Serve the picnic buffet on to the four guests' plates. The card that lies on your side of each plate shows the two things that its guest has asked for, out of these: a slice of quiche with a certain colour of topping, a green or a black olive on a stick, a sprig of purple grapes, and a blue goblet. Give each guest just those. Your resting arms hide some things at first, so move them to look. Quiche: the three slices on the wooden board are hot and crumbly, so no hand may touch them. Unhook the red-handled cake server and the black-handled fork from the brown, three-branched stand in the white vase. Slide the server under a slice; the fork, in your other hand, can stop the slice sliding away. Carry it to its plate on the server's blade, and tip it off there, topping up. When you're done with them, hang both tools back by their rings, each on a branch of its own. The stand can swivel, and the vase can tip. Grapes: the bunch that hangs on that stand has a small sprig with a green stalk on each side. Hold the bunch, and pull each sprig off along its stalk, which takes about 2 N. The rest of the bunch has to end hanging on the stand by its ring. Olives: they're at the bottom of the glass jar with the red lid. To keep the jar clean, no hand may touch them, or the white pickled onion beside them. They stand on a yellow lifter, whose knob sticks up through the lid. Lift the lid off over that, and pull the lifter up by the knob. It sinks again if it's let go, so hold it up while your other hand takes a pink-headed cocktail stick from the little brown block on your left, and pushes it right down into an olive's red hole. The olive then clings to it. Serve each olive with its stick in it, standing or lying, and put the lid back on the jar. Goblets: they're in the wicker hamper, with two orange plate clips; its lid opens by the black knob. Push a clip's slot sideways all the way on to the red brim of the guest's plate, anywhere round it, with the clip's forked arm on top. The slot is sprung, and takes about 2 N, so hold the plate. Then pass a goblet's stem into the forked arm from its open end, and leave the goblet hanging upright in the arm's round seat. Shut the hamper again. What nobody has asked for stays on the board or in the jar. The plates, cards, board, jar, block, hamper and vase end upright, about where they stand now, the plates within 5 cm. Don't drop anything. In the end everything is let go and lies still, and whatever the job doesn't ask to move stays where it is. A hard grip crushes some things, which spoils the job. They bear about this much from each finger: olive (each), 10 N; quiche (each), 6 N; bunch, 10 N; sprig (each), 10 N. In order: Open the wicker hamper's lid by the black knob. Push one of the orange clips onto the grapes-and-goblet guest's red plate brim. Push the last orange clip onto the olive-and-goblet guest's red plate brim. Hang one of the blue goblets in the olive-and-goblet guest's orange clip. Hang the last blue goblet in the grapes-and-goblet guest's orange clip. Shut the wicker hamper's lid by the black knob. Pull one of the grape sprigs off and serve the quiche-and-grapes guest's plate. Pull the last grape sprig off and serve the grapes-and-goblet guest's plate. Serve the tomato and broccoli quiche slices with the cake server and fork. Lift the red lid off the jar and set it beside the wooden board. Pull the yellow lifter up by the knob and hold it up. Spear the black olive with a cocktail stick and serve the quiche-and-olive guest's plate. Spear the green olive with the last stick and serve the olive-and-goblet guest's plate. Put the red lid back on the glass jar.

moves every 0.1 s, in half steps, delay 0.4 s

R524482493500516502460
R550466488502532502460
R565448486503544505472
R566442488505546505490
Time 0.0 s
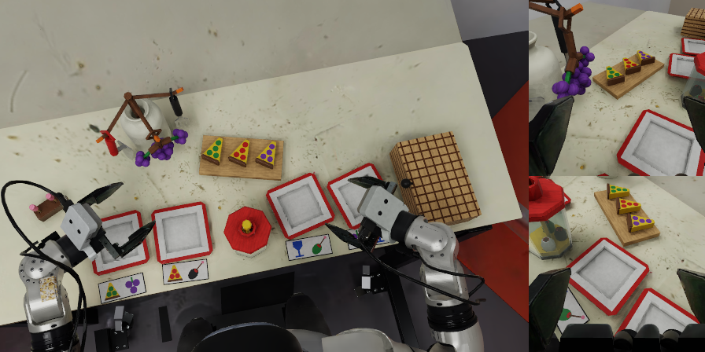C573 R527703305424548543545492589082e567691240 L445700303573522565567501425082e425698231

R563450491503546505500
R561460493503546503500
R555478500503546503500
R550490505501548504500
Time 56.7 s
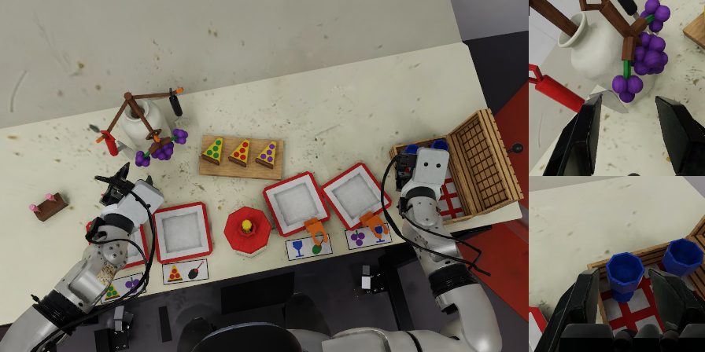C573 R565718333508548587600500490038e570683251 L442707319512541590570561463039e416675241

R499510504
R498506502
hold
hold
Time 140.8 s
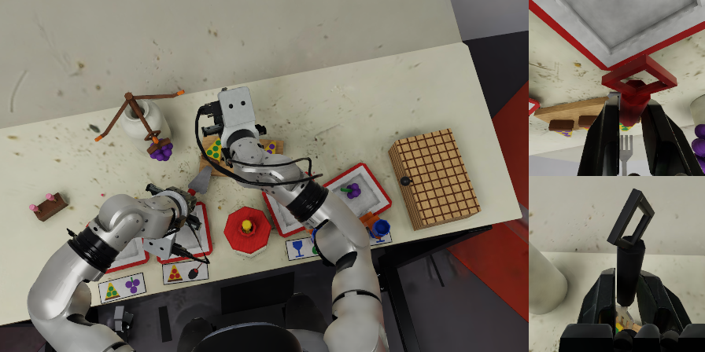C573 R475704349463549579593516534014e527688287 L463720311518589542409499541013e427674263

R500506500 L498508498
R500504500 L497508495
R500504500 L497506495
R500504500 L497506495
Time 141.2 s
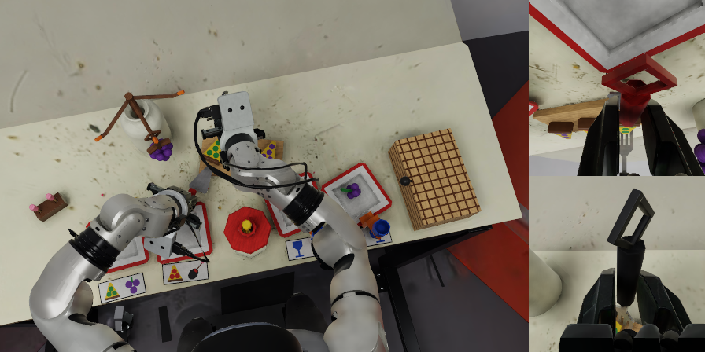C573 R476706349466549580594515531014e526689286 L463722312519589542409500541013e427675263

L497506495
L497506495
L497506495
L499504496
L498502498
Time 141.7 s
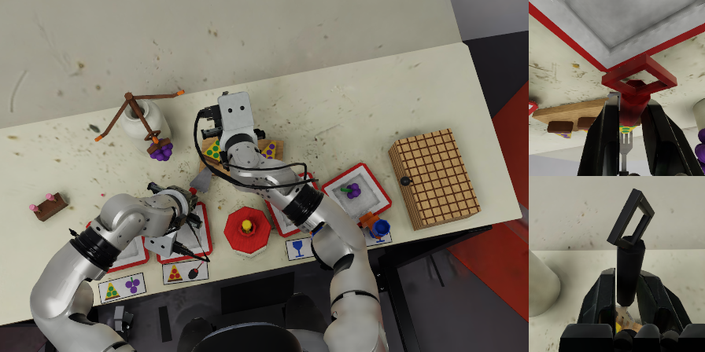C573 R476707349466549580594515531014e526689286 L463722312519589542409500541013e427675263

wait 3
L496500499
L499498506
L500498510
L505498522
L512498531
L514496538
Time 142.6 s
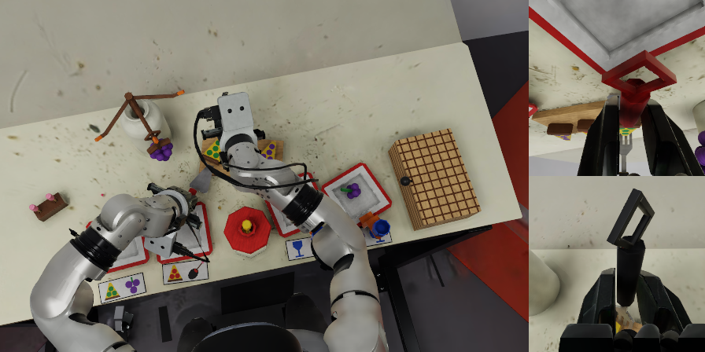C573 R476707349466549580594514531014e526689286 L463722312519589541409500541013e427675263

L514494538
L508492528
L508492528
L508492528
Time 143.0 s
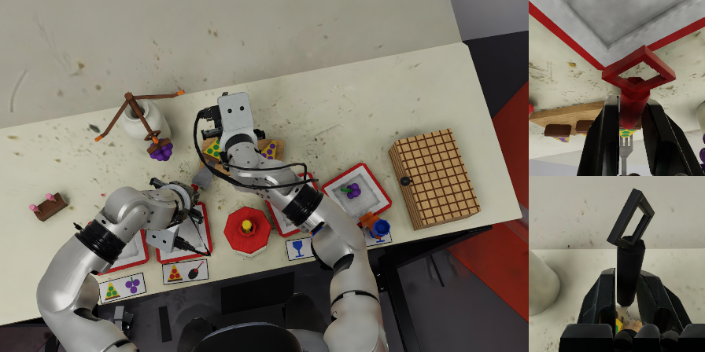C573 R476707349466549580594514531014e526689286 L464723315518590540409500542014e429675266

L510492529
L507490522
L508490520
L507490522
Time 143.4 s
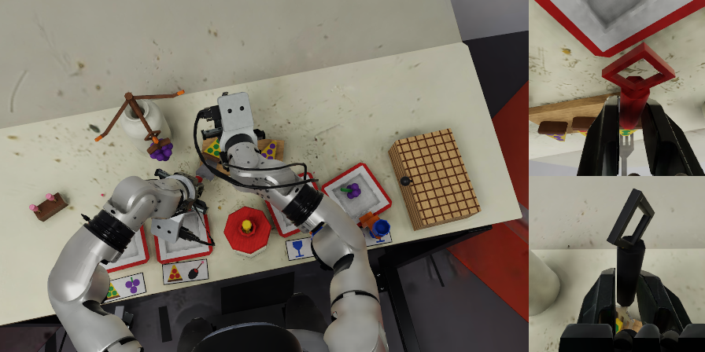C573 R476707349466549580594514531014e526689286 L466723319518590539409501542014e433674269

L511490525
L511490525
L508490520
L505490515
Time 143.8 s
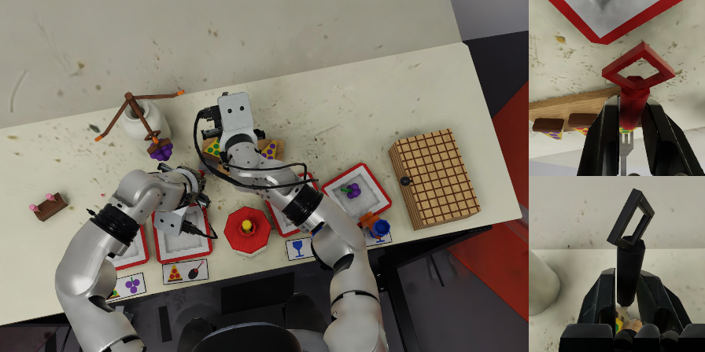C573 R476707349466549580594514531014e526689286 L466723321518590539409500541014e435674271

L504490511
L504490511
L504490509
L504490509
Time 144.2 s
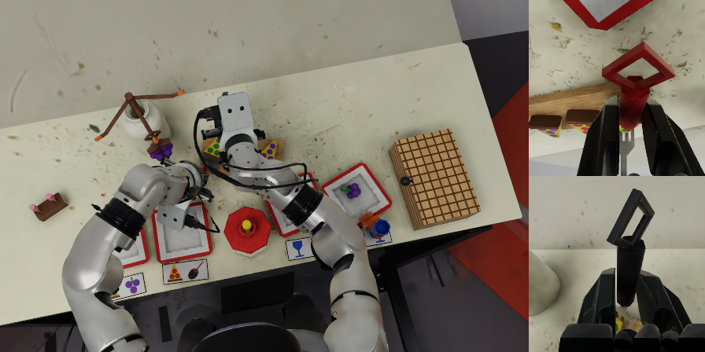C573 R476707349466549580594514531014e526689286 L467723323518590539409501541014e437673272

L504490509
L504492509
L503492507
L502496502
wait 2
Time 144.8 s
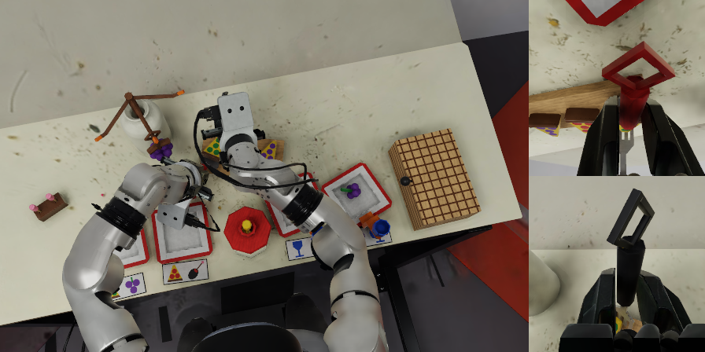C573 R476707349466549580594514531014e526689286 L467723324518590540409500541014e438673272

hold
R503496507 L498492500
R508490512 L500484500
R509478514 L499472496500502500490
R512468511 L500466490503502497490
R521462507 L496470483505500497490
